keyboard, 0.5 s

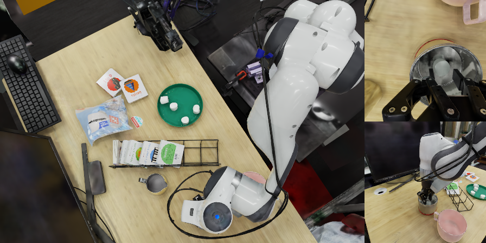R 82 1101 -36, 0 100 -1, 58 0 -81, 40. Camera 1168, 0 96 26, 100 0 0

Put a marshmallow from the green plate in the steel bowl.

> r56 z41
